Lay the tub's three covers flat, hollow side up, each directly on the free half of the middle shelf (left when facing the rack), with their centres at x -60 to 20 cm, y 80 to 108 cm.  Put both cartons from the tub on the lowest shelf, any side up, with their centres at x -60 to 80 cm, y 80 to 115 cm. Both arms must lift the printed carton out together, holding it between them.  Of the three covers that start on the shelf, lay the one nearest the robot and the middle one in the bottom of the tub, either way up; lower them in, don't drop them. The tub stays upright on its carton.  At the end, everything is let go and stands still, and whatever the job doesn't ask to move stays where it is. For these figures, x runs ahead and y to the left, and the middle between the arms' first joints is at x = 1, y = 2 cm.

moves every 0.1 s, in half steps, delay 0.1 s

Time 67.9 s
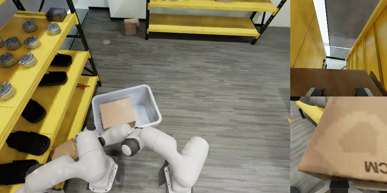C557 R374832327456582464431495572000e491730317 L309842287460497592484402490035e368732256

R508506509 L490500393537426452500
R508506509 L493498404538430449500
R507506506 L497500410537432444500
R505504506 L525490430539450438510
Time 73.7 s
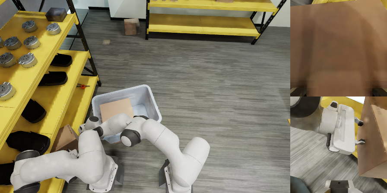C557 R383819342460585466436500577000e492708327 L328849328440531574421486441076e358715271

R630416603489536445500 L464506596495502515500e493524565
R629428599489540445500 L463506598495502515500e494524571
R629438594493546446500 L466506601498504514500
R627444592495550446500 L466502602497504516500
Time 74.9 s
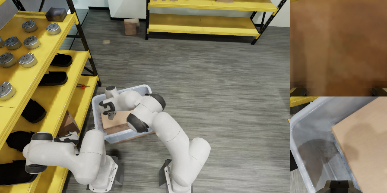C557 R445792393500598479522520595000e506667334 L317849370437522575423472443076e358724300

R652458514525578486500 L477502591496502513500
R649460511524580490500 L480502584497504512500
R641464508523580494500 L483502566497504512500
R633468508521580498500 L483504551497502510500e519516547
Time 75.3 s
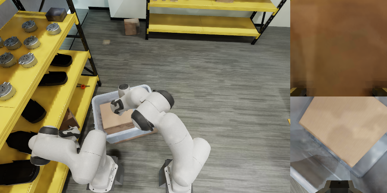C557 R470786400500600492559506580000e512655331 L315849383437519575424469444076e361726309

R622472511520580502500 L484502533498500508500e515510536
R614476515518578503500 L487502521498500506500
R595480516513570504500 L492498514
R578484517511564505500 L491498508
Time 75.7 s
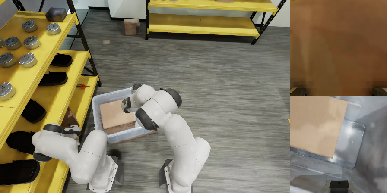C557 R495782405499600505589498546000e518647328 L314850388436518575424467444076e362728314

R554488516507552506500 L492496506
R535492515505542506500 L492496506
R512496510501526504500 L492496506
R494500505501514502500 L494496505e504498514
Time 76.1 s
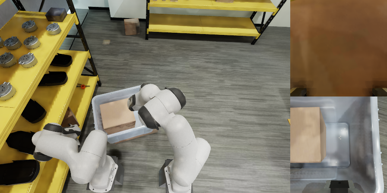C557 R505780407499600508597499526000e521645328 L313850388436518575424466444076e363728314

R484502499499508502500 L497498503e502496513
R478502496e505500506
R478502496
R478502496
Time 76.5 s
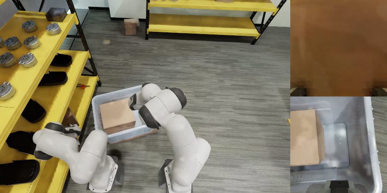C557 R506780408499600508598499521000e521645328 L313850388436517575425465444076e363728316

R482502499
R487502500
R495500503
R498500506
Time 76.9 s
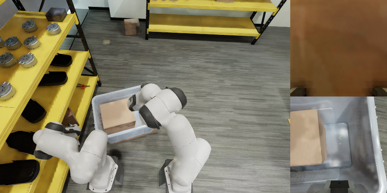C557 R503780407498600508598500521000e522645328 L313849388436517575425466444076e363728316

R500500506
R499500504
hold
hold
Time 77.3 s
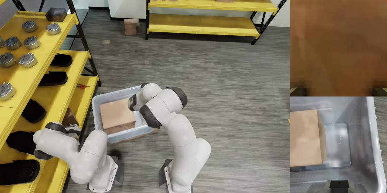C557 R503780407499600508598500521000e522645329 L313849388436517575425466444076e363728316

hold
hold
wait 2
R498508499502496499500 L520498481498502499500
R497512497506494495500 L538496461498504499500
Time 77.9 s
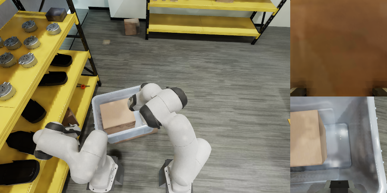C557 R503780408498600508598500521000e522645329 L313850388436517575425466444076e363728316

R493522494510488493500 L578492440492514498500
R492532491513484491500 L610484424486524498500
R490542485515482490500 L639470432474544496500
R491548481516480488500 L656456446467558499500e478382517
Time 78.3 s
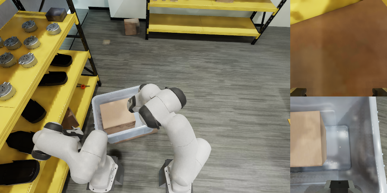C557 R501781407499599512597498525000e521646329 L323852381441520578421465450076e362725315

R491548481514482489500 L654446472461570497500e491370543
R493544481514482489500 L647440495459576498500
R494540484511484491500 L637440517455580497500
R496536486510484493500 L629440530454582499500
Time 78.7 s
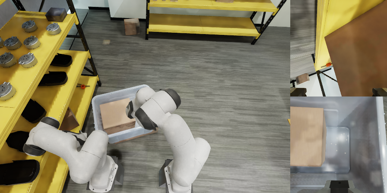C557 R499787405502598518595492531000e516650329 L345848376468535588409462482076e361711319

R496532486508486494500 L620440533456582500496
R495532488507486496500 L611440533456582500500
R494532486506486495500 L602438530457580498491
R494532486506486495500 L592434529456580500500
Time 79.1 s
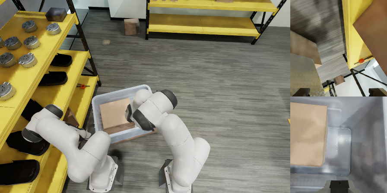C557 R496790403502598521593490535000e514652329 L362840382503554584410464526068e367696332

R492534485505488497500 L581426528456578502492
R491536487505488497500 L573418528457578504494
R489536486504488499500 L563410527458574508492
R489538488502490501500 L553406524461572512500
